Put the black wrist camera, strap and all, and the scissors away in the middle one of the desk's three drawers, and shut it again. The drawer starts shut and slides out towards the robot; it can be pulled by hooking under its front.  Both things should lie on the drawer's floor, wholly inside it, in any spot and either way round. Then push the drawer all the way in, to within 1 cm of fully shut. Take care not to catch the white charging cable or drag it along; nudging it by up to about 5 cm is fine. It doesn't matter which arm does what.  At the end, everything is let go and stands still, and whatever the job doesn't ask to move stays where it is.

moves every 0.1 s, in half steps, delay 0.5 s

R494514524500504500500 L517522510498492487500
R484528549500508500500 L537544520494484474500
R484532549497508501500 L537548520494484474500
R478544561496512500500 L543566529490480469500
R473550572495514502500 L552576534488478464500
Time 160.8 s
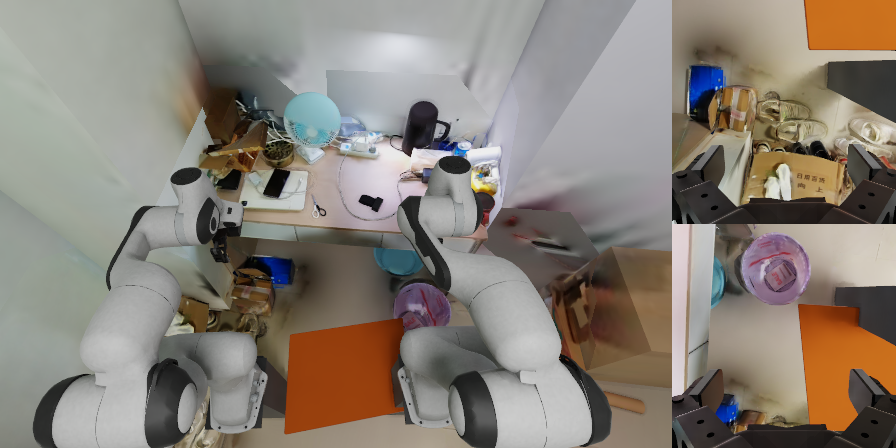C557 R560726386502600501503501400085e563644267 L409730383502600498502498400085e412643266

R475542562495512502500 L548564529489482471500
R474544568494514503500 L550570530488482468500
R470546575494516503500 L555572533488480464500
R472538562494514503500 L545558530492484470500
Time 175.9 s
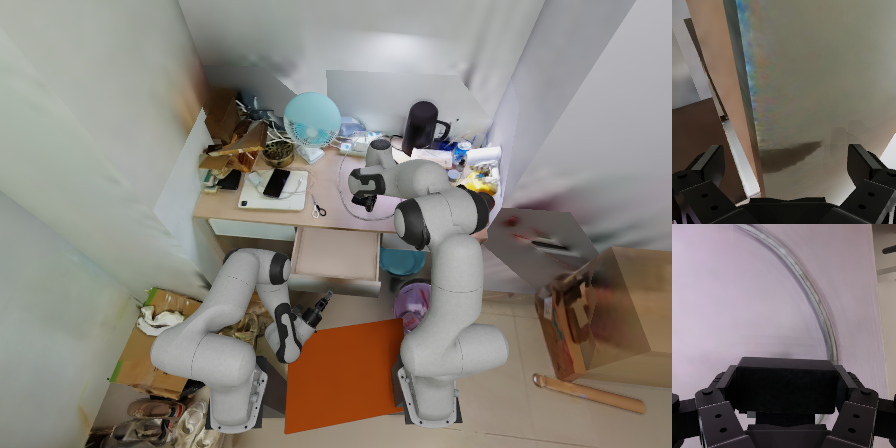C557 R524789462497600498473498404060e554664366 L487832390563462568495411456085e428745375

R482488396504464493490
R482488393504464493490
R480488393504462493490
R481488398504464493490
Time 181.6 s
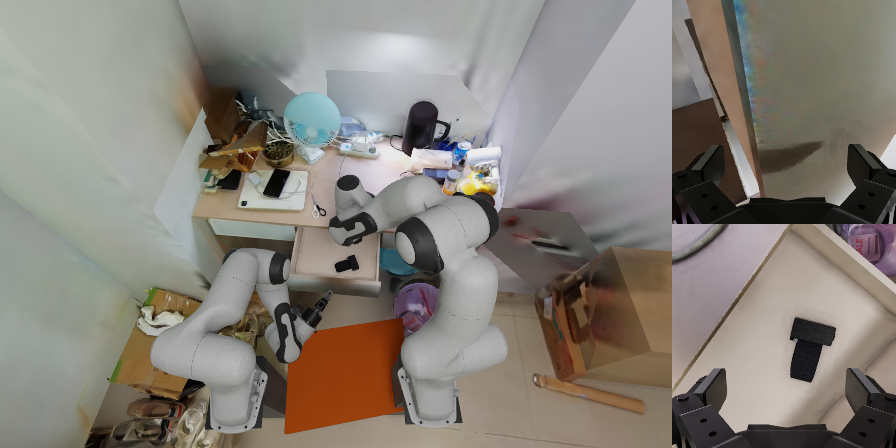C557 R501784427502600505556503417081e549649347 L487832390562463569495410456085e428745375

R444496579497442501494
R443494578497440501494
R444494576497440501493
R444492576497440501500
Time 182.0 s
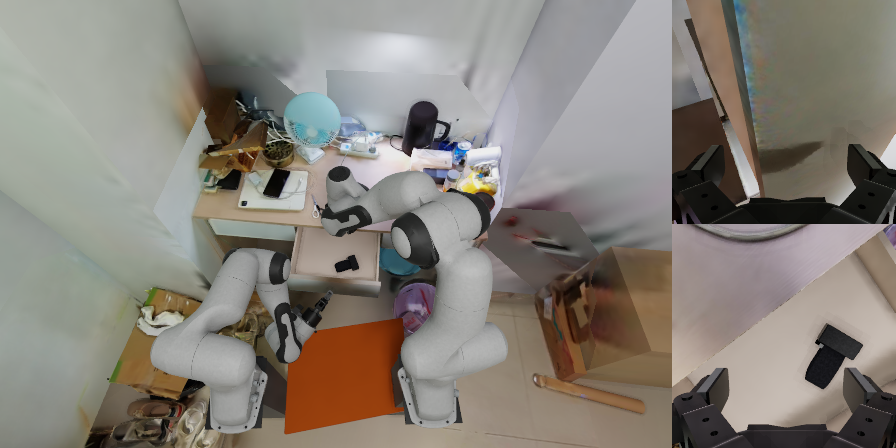C557 R494783436501600506576503435078e548653353 L487832390562463569495410456085e428745375

R444492576497442501500
R443492578497442501500
R443492578497442501500
R443492578497442501500
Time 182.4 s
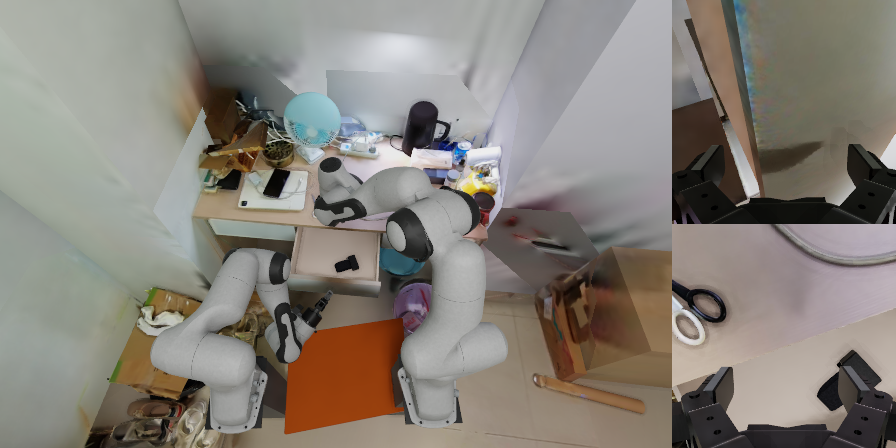C557 R487782446501600508591503460072e546659359 L487832390562463569495410456085e428745375

R444494576497444501494
R448496569497450501494
R453498559497458501495
R460508547496466503500
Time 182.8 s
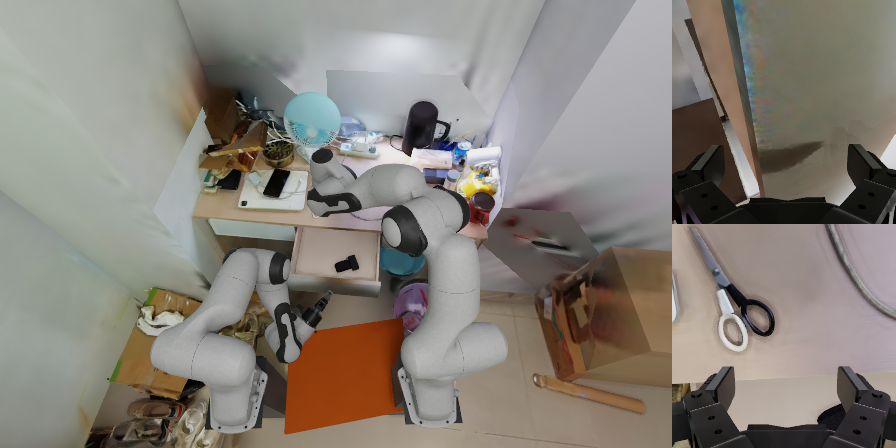C557 R480781455500600509599502487070e545666365 L487832390562463569495410456085e428745375

R467514534495472502500
R474516527495478502500
R477514524496480500500
R481510522497482501500
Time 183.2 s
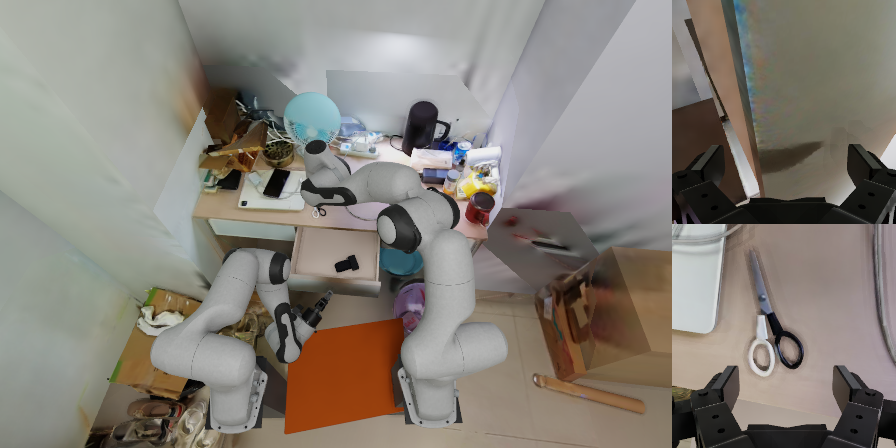C557 R474780465498599510599501512064e543674370 L487832390562463569495410456085e428745375

R482508520496484503500
R483506518496484503500
R483504518496486503500
R485500515496488503500
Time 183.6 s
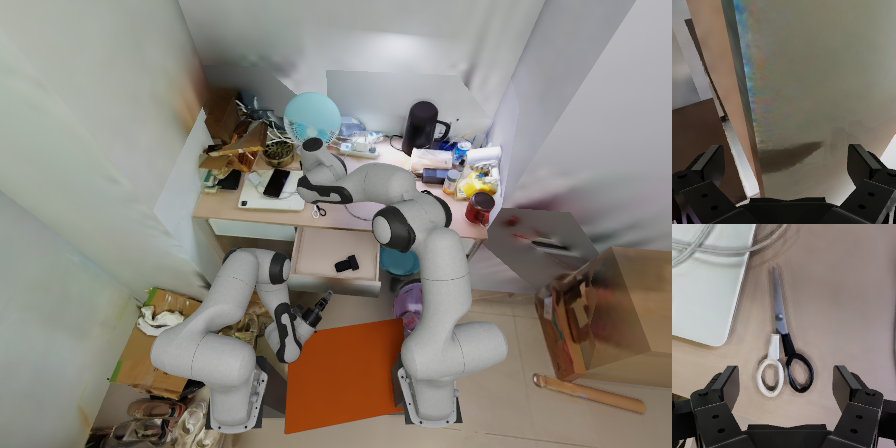C557 R470783469497600509597500524064e540681374 L487832390562463569495410456085e428745375

R487496511496490503500
R489494508496492500500
R492492507496492500500
R492492507496494500500
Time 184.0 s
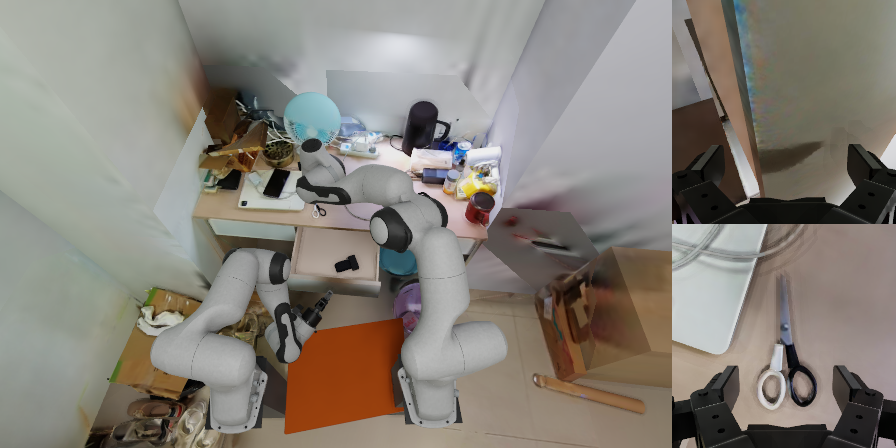C557 R469785471497599510596500529064e539684375 L487832390562463569495410456085e428745375

R492492507496494503500
R492494507496494503500
R493496505
R496498503
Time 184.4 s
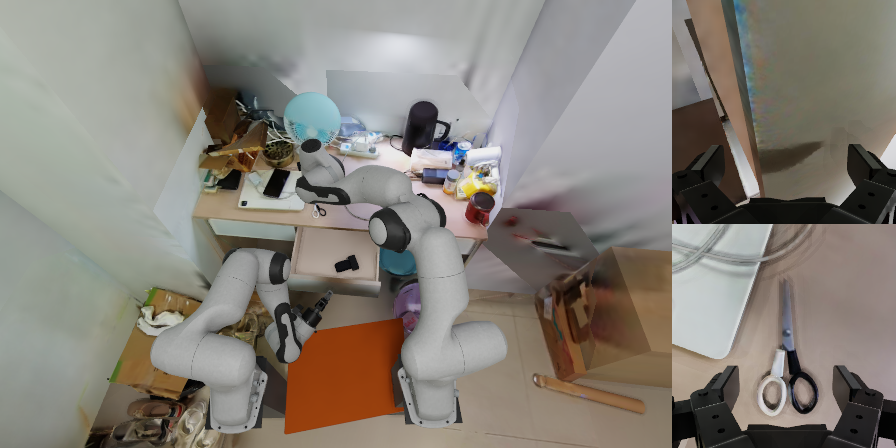C557 R468786471497599510595500530064e539686375 L487832390562463569495410456085e428745375

hold
hold
R500500496
R500498496
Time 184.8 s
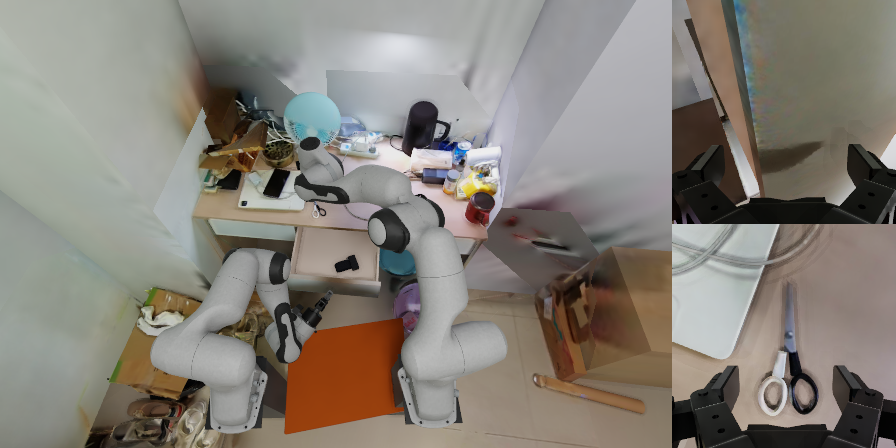C557 R468785472497600509594500533064e538687376 L487832390562463569495410456085e428745375

R500498496
R500498496
R502498497
R502498497
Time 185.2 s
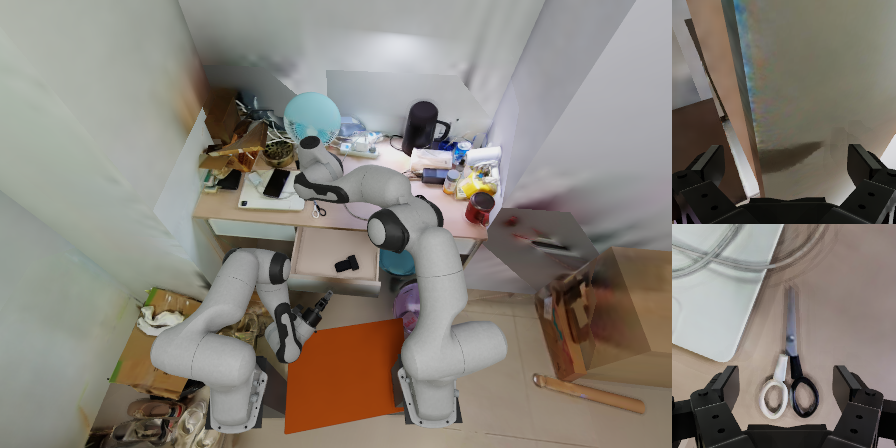C557 R467785473496600508594501534064e538688376 L487832390562463569495410456085e428745375

R502498497
R502498497
R502498497
R502498497
R502498497
R502498497
R502498497
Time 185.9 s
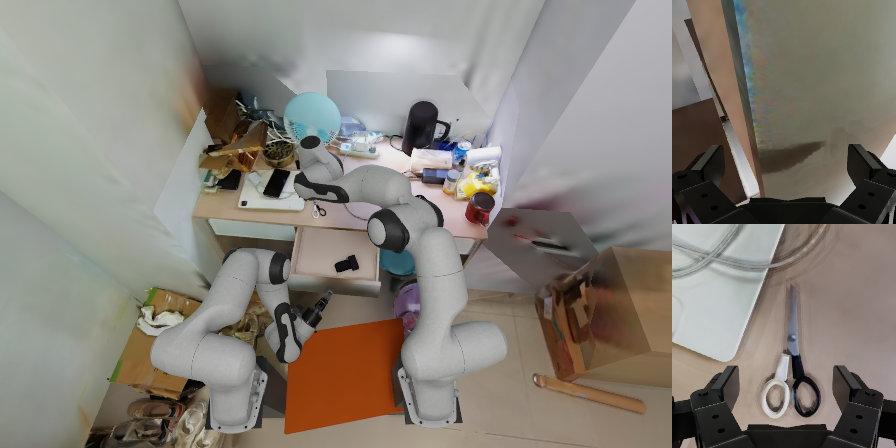C557 R467785473496600508594501533064e538688376 L487832390562463569495410456085e428745375

R502500497
R506524506498500499491
R510550515495500497491
R509562517495502497492
R503568520
R496562523
R492554523
R489540524
R488532525505500498500
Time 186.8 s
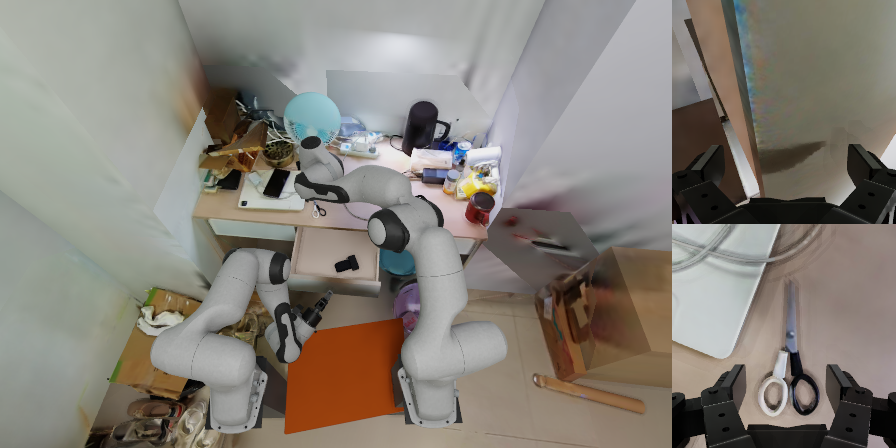C557 R468788472497600506594501534055e538689377 L487832390562463569495410456085e428745375

R485526526507500499500
R485526526508500498500
R486526524508500498500
R488526525508500498500
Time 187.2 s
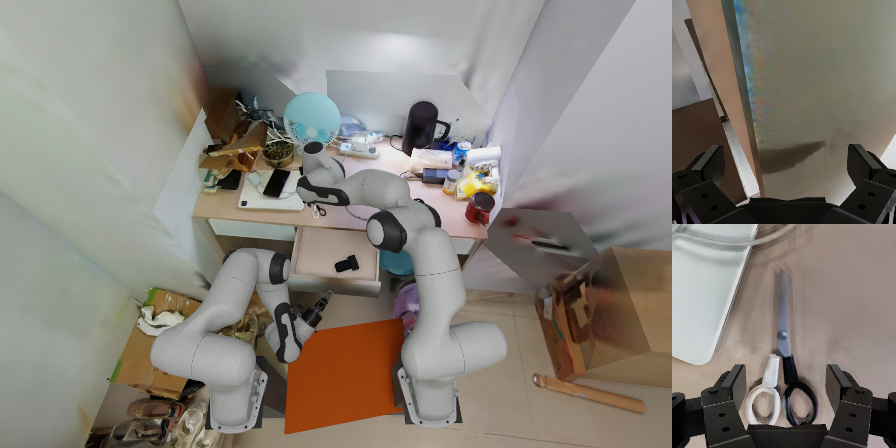C557 R470796472497600502594502533055e538694378 L487832390562463569495410456085e428745375

R488522525508500498500
R489516524507500499500
R489512524507500499460
R489510524508500498460
